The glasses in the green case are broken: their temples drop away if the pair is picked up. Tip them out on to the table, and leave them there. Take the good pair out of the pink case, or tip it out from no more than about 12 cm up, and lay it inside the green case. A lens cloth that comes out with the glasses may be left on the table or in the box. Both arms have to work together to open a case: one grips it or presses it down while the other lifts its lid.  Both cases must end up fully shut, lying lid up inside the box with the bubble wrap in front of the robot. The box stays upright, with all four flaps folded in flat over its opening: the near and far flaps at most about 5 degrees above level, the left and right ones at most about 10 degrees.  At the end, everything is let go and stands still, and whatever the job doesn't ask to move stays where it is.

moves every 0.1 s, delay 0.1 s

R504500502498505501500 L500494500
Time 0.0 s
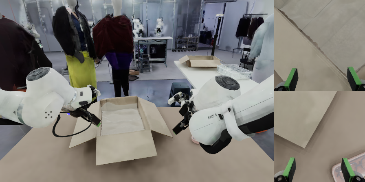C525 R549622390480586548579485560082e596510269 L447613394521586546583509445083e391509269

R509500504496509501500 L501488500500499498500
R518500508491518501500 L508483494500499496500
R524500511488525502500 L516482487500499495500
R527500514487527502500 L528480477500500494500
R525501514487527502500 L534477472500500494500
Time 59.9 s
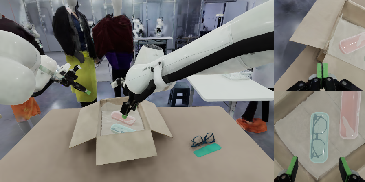C525 R491606398464592515550505586072e582516295 L427606464571566523553470421000e408535333

R540499461497493515460 L505514544499498489500
R543502458497492517460 L504521530499498490500
R545504457497492518460 L503537514499497490500
R545502458497492517460 L501548507499497490500
R538502462498493516467 L503552502500498493500
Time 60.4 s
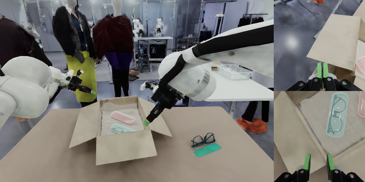C525 R513606377438579503534523591023e591510274 L428622477581552525550459424000e403553349

R535504466498494515477 L506546502501499497500
R524514477498494513487 L508528502
R516521485498494512500 L505519502
R505535496498495511500 L501508501
R500543499498495511500 L499503501
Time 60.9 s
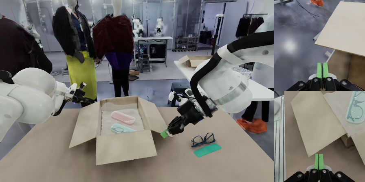C525 R524614365422562492517533593000e595510271 L431637478582550526550458424000e403560352

R495545501499497507500
R492541502
R492527501
R494518500
R499507502
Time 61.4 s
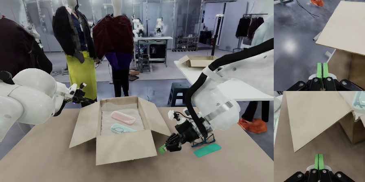C525 R522633365419557489513535593000e593512287 L431637478582550526550458424000e403561352

R500503502
hold
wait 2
R494501499 L507500501
R487501498 L514500503
R478501496 L522500504
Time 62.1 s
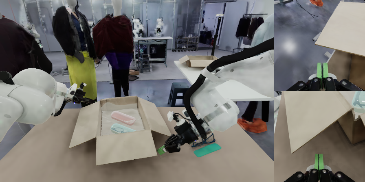C525 R519633364418557490513535593000e592512288 L433637478583550526549458424000e403561352

R475501496 L525501505
R483494494 L516494508
R494488493 L505487511
R502475491 L497475513
R503469487 L496470513
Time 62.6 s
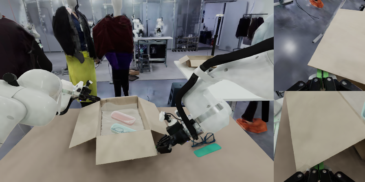C525 R512628361418557490513535593000e591511283 L440631483582550527550458424000e405562352

R502465491 L499466509
R501466495 L500467504
R500467503 L501467497
R500467507 L501466493
R499469514 L502469486
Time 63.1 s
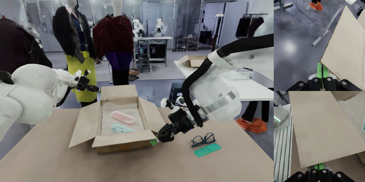C525 R512610361418557490513535593000e595510272 L439613485583550527550458424000e403557350

R497471517 L504471481
R496475522 L505475475
R496479525 L505477472
R496485530 L504484469
R495488532 L505487467
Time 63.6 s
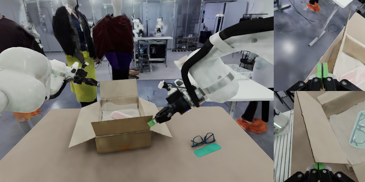C525 R510598373418557490513535593000e594510275 L442600473583550526549458424000e406542340

R494493533501499498500 L505493465500501502500
R495497533502498496500 L506497463501501505500
R494503534503498494500 L506503464501502508500
R494507534503498493500 L506508463501502509500
R491512532503498493500 L507512466501503510500
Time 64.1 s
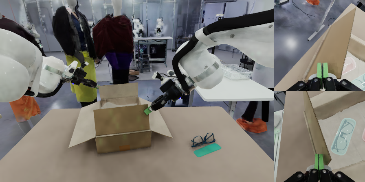C525 R508597390423563491513530595000e591513289 L445599455578558524551464422000e408528326

R489513530504497493500 L509515467502503511500
R486519526504497492500 L512519472501503511500
R485523522504497492500 L513524475501503510500
R487525514504498493500 L510527484501504510500
R491525509503498494500 L509527489501504509500
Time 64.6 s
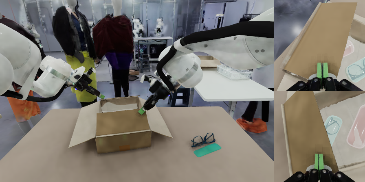C525 R501608402432573492511521597000e585517302 L451609442567572521551477417000e410522318

R494524504503498494500 L508525495500503508500
R493524503503498494500 L506527498500503508500
R494520502502498495500 L505522499500502507500
R495516501501498496500 L504517499500502505500e503504505
R499504502502498501500 L500505499502504500500e496500502
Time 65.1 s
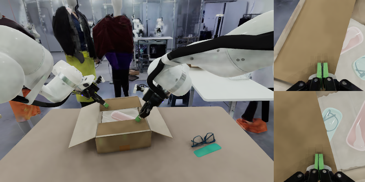C525 R498620403440579492508517598000e582520307 L455621441558580518549484414000e414524319

R501496502503497505500 L497497499504505497500
R513485502503496506500 L486485497504505495500
R525478503502496505500 L478479493503505495500
R532475505502496505500 L467476489504505495500
R533479507502496506500 L464479487504506495500
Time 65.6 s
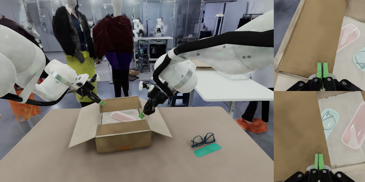C525 R506612405434574492501512599000e585520308 L446613440564574518540488409000e408521317

R534497515502496506500 L463493477505507495500
R536509522502495507500 L460504471505507494500
R541519530503494508500 L454512463506507493500
R545521535503493509500 L452510461506508493500
R546519535503494509500 L452509462506508493500
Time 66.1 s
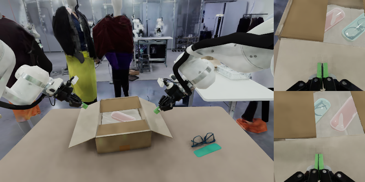C525 R528617417426566489490506599000e592524315 L423614425574566516526494404000e398517311

R544518534503494509500 L454509464506508493500
R531517526503495506500 L467511472505506495500
R521516518502496504500 L478513481503504497500
R505522508 L495522492
R499528501 L502530498
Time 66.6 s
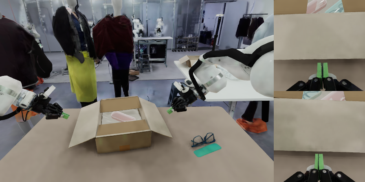C525 R543627429420558486483501598000e597535329 L407621413579560513517499401000e393517311

R496527499 L505528501
R496519500 L504520501
R499507501 L501507500
hold
hold
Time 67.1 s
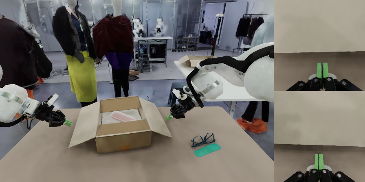C525 R542636429420559485482501598000e597539332 L408630413579560513517499401000e395519316

hold
hold
R493502498 L507503499
R487504496 L513507500
R479508494 L521512502
R476509493 L524514503
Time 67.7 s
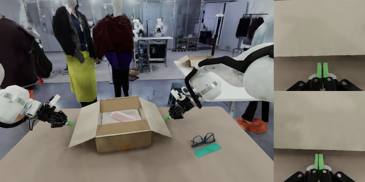C525 R537637427420559485482500598000e596539332 L413632413580559513517499401000e396519316

R485501495 L518508502
R494492497 L511500501
R505475500 L502481500
R508466500 L499468499
R505460499 L500460498
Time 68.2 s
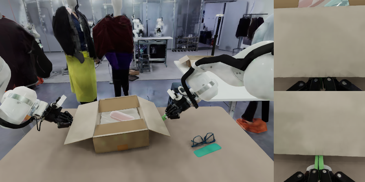C525 R535631427420559486483500599000e595536329 L417628414579559514517500401000e397518314

R500461498 L503462498
R493464497 L509466499
R489464497 L513466501
R482465496 L518468502
R478466495 L522471503
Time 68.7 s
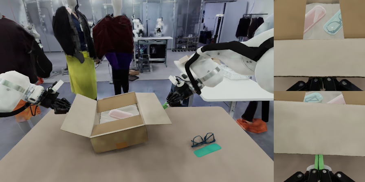C525 R533611426420559486483500599000e595530323 L421608415580559514517500401000e393513303

R473471494 L527476504
R475475495 L526476505
R472481495 L529482505
R468484495 L533486506
R465491495 L536493507
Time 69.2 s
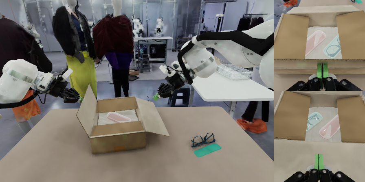C525 R517598423420559485482500598000e591527319 L437597417580559513517500401000e394512298

R465495494500501498500 L536496507500500501500
R465502494 L535503507499500502500
R464506494501500497500 L536506508499499503500
R465509494500500497500 L536509509
R465509495500500497500 L536508508500500502500
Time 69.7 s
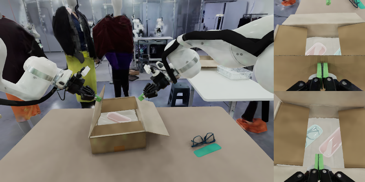C525 R498599420422561486483500598000e586527319 L456597420578562513517500401000e399513301

R467511496 L532513508499500503500
R469516497501500497500 L530517508499499503500
R478524498500500497500 L523524506
R483527498500501497500 L516528504500500501500
R492526500 L507526503
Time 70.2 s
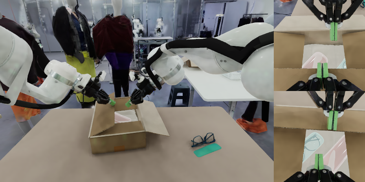C525 R484608418425564486483501598000e580531321 L470608422575565512517499401000e406516307

R496522500 L505521503
R497517500 L504516502500500501500
R497515500 L503515501
R497509500 L503508502
R499502500 L501503502
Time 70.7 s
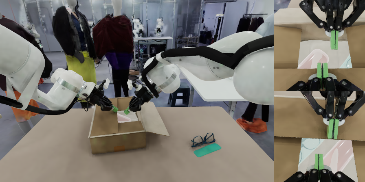C525 R482618417425565487483501599000e579533324 L472616423574566512516499401000e409518311

hold
hold
hold
hold
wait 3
R504495500500500499540 L496494499500500500540
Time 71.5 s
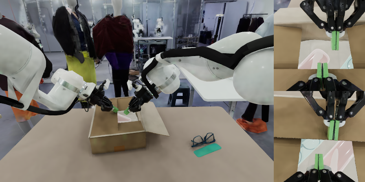C525 R482617418425565487483501599000e579533323 L472616423574566512516499401000e409518310

R509489501500500499540 L492488498500500500540
R520474503500499499540 L480473495500500500540
R529464504500499500540 L471463492500500500540
R533459505500500500540 L466459491499500500540
R531461504500500500540 L468461491499500501540
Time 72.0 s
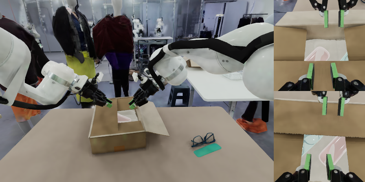C525 R493602420425565487483500599039e583529320 L461602422575565513517500402037e403515305

R520474502500500499540 L479474494499501501540
R512484502500500499533 L488484495500501500537
R504497501500500499524 L496496498500500500528
R501500500500500500515 L499500499500500501520
R500501500500499500506 L500500498500500501511
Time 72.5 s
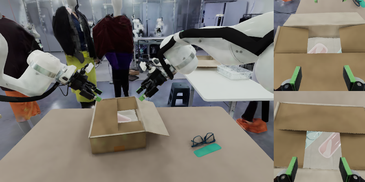C525 R500594420425565487483500599083e586526317 L455594420575565513517500401080e398512299

hold
hold
hold
hold
hold
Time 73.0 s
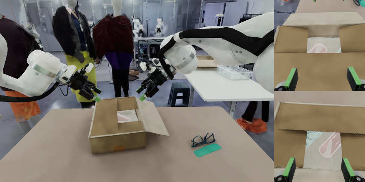C525 R499595420425565487482500598082e586526317 L455594420574566513517500401083e398512299

hold
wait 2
R506503501500500500460 L495504499
R512507502500501501460 L490508498
R528516505499501502460 L477518494
R539521507499500502460 L469524492500502499500
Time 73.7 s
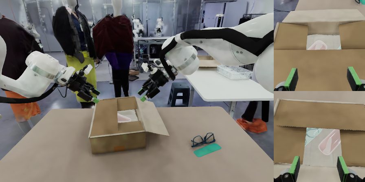C525 R505598422425565487483500599059e588527319 L450598419574567513517500401083e397512299

R549526508500500503460 L461531489
R550527509500500504460 L460533490
R551529508499501504460 L473536493
R551528509499500503469 L486536495
R546527509500500503479 L500539501
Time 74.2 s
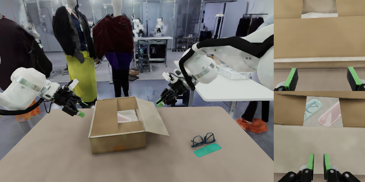C525 R533613427422561487484501599010e595530323 L434615414574566511515499401083e397514303

R541526508500500503489 L505541503
R523527505 L509533504
R508528502 L509524504
R496531500 L510509504
R495533501 L512503503
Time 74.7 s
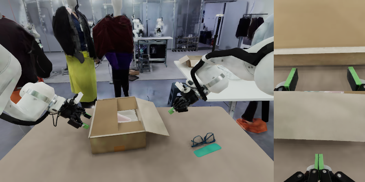C525 R544628429420559486483501599000e600536329 L437631414575566511515499401083e402517311

R498526500 L514501503
R498518501 L514502503
R499506501 L512502503
L511502504
L507501503
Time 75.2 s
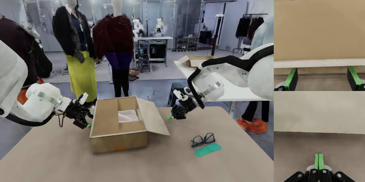C525 R543637429420559486483500599000e600539332 L443631415575566511515500401083e403518312

L503501502
hold
hold
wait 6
R492501498
R485502497
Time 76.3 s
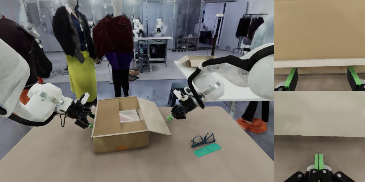C525 R542637428420558487484500599000e599539332 L444631415575566511515500401083e404518312

R476503496
R473503496
R479500496
R485497497
R498482500
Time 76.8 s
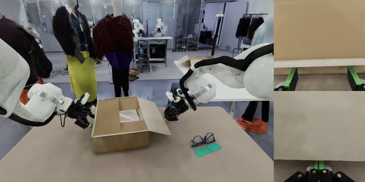C525 R531638426420559487484500599000e596537331 L444631415575566511515500401083e404518312

R505471501
R506461500
R503461499
R497464499
R493465498
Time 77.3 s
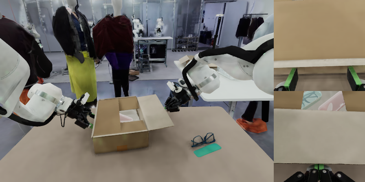C525 R532619427420558487484500599000e596532326 L444632415575566511515500401083e404518312

R488465497
R484466497
R479470497
R476474496
R471479495
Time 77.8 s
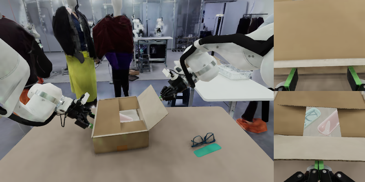C525 R523602425420558487484500599000e594528321 L444631415575566511515500401083e404518312

R468482495
R465489495
R464494496500501498500
R464501496
R463505496500500497500
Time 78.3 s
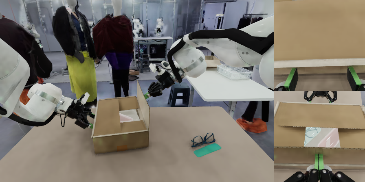C525 R504597422421560488484500599000e589527319 L444631415575566511515500401083e404518312

R464509496
R464508497500500497500
R466511496
R467515496501500497500
R476524499500500497500
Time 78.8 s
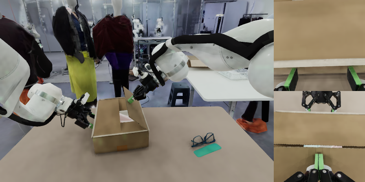C525 R485602419423563488484500599000e583530321 L444631415575566511515500401083e404518312

R482528500
R491525501500500499500
R495522501
R497517501
R496515500500500499500
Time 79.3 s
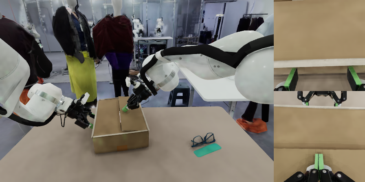C525 R480615418425565488484501599000e579533324 L444632415575566511515500401083e404518312

R497508501
R498502501
hold
hold
hold
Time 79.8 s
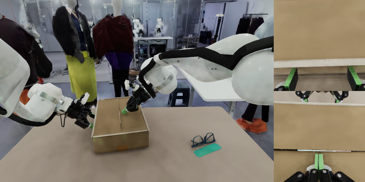C525 R479617419426566488484500599000e578535325 L444632415575566511515500401083e404518312

hold
hold
hold
hold
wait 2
R505494501500500500540 L495496499
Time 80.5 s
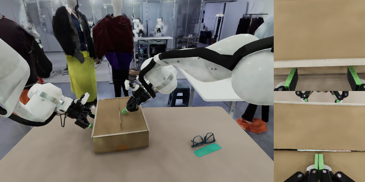C525 R479617419426566488484501599000e579534325 L444632415575566511515500401083e403517312

R509488501500500500540 L490493499
R521473502500500500540 L483481497
R529463502500500500540 L480473496
R533459503500500500540 L484458496
R531461503500500500540 L489450497
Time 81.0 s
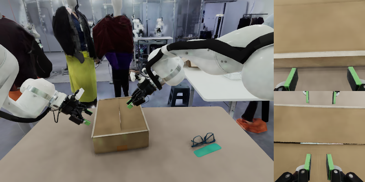C525 R490602421425565488484500599039e583530322 L437620415575565512515500401083e399515306

R521474502500500500540 L493450497
R513484500500500500534 L493456498
R504496499500500500524 L495473498
R501499499500500500515 L497483500
R500500499500500500506 L498495499
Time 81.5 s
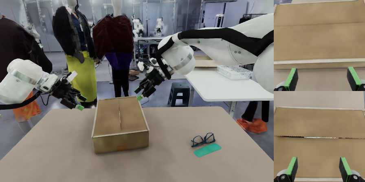C525 R497594421425565488484500599083e586527319 L435601414575566512515500401083e393511297

L499498500
hold
hold
hold
hold
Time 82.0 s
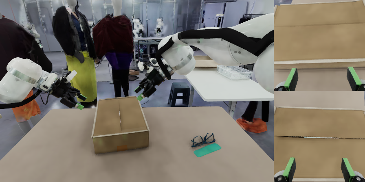C525 R497595421425565488484500599082e586527319 L435600414575566512515500401083e393511296

hold
hold
hold
hold
hold
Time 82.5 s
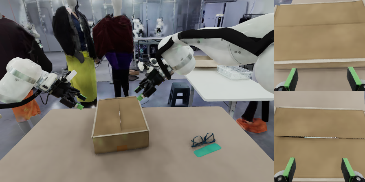C525 R497594421425565488484500599082e586527318 L434600414575566511515500401083e393511296

hold
hold
hold
hold
hold
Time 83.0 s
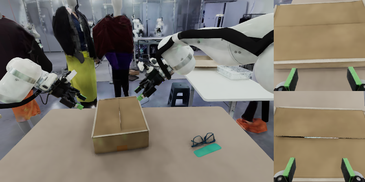C525 R497594421425565488484500599082e586527318 L434600414575566511515500401083e393511296

done
